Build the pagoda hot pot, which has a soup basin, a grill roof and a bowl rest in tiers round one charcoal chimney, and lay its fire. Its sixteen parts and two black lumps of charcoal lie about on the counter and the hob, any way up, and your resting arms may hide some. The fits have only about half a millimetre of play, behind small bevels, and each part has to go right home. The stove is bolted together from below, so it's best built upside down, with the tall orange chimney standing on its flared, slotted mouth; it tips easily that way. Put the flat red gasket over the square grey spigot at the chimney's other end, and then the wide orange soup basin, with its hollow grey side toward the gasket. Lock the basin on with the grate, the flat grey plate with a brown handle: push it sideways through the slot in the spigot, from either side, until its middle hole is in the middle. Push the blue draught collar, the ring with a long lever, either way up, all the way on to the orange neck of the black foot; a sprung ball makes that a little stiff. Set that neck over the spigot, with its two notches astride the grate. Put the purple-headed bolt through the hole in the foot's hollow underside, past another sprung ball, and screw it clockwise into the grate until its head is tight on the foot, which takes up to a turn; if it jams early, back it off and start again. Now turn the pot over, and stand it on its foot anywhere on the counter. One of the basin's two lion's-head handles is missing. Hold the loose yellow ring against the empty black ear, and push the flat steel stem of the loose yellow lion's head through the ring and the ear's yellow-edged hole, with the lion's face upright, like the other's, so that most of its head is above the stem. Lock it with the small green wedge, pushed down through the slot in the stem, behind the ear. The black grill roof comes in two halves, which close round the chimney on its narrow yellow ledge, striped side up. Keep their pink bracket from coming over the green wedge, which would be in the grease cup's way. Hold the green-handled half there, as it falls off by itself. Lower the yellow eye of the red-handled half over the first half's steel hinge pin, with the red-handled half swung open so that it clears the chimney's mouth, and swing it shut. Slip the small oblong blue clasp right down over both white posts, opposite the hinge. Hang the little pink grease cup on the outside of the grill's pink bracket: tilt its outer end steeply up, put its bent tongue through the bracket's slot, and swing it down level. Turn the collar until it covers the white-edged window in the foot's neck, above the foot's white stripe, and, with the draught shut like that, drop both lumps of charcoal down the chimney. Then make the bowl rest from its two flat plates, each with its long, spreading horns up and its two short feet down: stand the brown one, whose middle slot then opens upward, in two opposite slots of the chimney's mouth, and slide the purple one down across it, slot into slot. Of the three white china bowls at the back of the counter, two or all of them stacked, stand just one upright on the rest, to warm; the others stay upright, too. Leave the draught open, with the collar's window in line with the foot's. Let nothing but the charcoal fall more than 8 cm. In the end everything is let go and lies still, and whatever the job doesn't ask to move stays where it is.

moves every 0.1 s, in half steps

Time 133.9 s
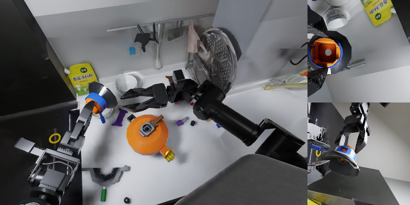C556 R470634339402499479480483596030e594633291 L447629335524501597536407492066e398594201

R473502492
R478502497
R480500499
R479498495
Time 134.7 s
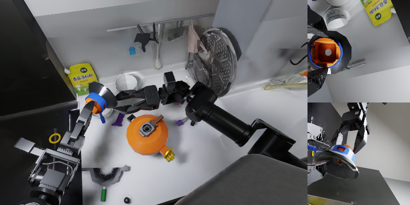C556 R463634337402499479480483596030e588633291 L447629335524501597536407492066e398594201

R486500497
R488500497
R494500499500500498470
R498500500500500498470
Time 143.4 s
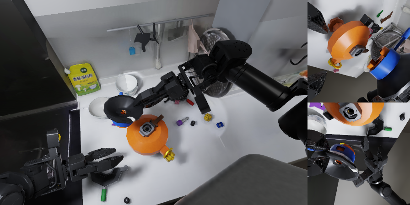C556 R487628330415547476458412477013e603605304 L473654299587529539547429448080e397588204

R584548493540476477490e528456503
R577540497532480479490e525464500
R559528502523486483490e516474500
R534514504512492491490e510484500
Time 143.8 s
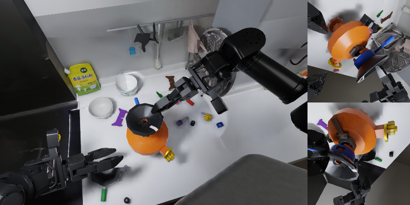C556 R501636329426563476451426453013e607598304 L473654299587529539547429448080e397588204

R512504503e504494499
hold
hold
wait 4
R500506500
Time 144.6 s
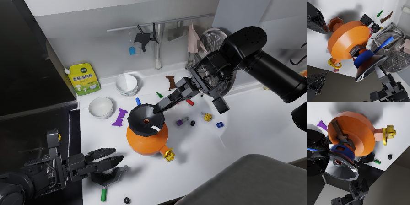C556 R502636329427564477451427452013e607598304 L473654299587529539547429448080e397588204

R500512500
R500510500
R498508500
R499506498
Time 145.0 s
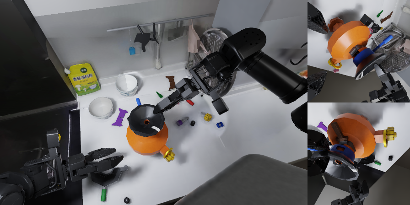C556 R502638330427564477451427452013e608598304 L473654299587529539547429448080e397588204

R499510498
R499510498e504492501
R499510498e504490501
R502510500
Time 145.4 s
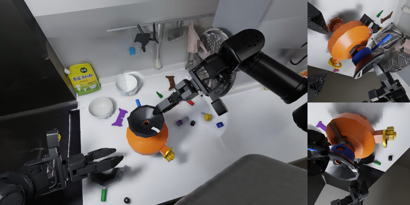C556 R502639329427564477452427452013e608597304 L473654299587529539547429448080e397588204

R502510500
hold
hold
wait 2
R500506500
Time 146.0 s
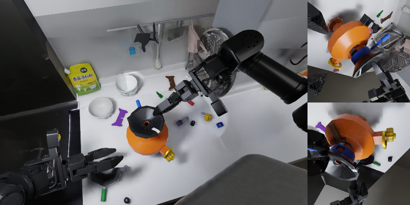C556 R502640329427564476451427452013e608598304 L473654299587529539547429448080e397588204

R500510500
R500512500
R500508500
R500508500
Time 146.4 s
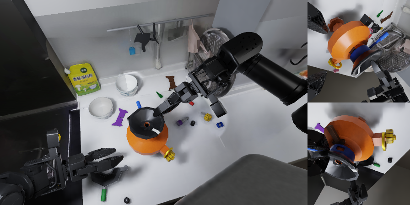C556 R502642329427564476451427452013e608599304 L473654299587529539547429448080e397588204

R500508500
R500506500
Re502492500
Re502490500
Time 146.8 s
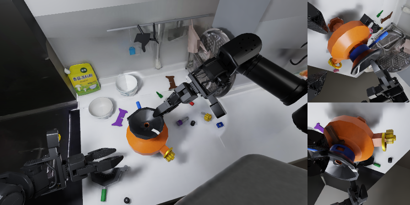C556 R502643329426564476452426452013e608599304 L473654299587529539547429448080e397588204

hold
hold
hold
R500502500498502500526
R500502500498502500526
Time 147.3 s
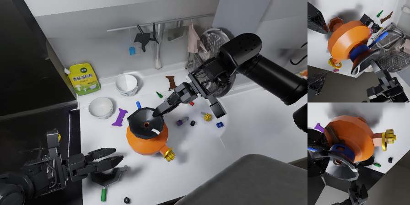C556 R502643330426564477451426453022e608598304 L473654299587529539547429448080e397588204

R500500500500500500521
R500500500500500500508
hold
hold
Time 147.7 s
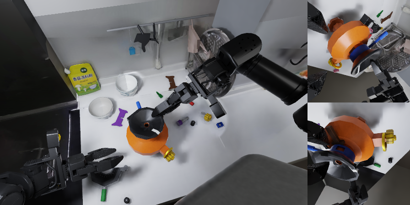C556 R502643330426564477451426453036e609598304 L473654299587529539547429448080e397588204

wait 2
R515488506
R528476511
R547458519
R559448522
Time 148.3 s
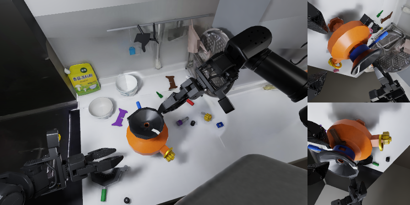C556 R509637331427563476452426453036e611595303 L473654299587529539547429448080e397588204

R539466519
R510490509
hold
hold
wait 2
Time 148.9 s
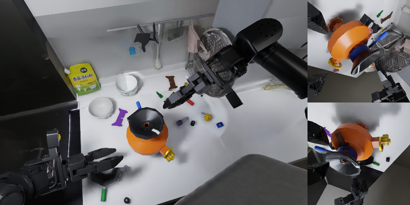C556 R512634333426564477451426453036e612592303 L473654299587529539547429448080e397588204

R513494505514490495517
R527484508527480492517
R523474514530478493513
R519482515529478490505e490468506
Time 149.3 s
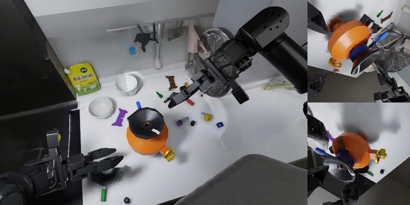C556 R517633335434572479454439435052e610589304 L473654299587529539547429448080e397588204

R516496512529478488500e493462504
R516504510530476486500
R517516506526474484500
R513518507526474484500
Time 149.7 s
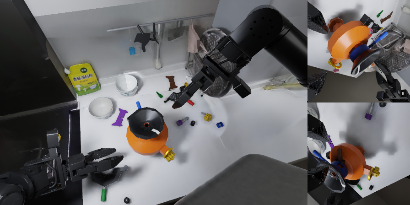C556 R521635337445582484461459417053e609583305 L473654299587529539547429448080e397588204

R511526507526472484500
R511532505523472483500e500466498
R511538505523472483500e499458498
R520542511523474479500
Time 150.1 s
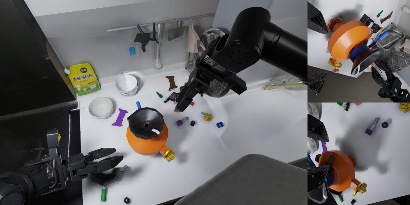C556 R523642339458590490475478406053e608578305 L473654299587529539547429448080e397588204

R519544508520472478500
R511544507519470480500
R511548507517470479500e479468501
R511548507515470479500e475468502
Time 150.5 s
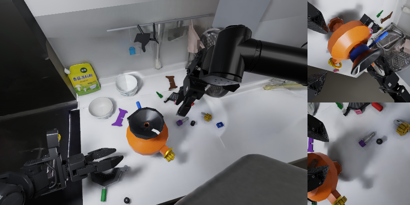C556 R525652341473596495494494400053e605573305 L473654299587529539547429448080e397588204

R516546512516472477500
R512548509514470477500
R511548505512468476500
R511548505511470478500
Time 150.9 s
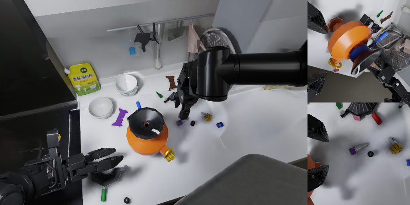C556 R527661343490599501516503401053e598570307 L473654299587529539547429448080e397588204

R511546507511470478500
R511544505507468477500
R509540504505470479500
R511534507507476481500
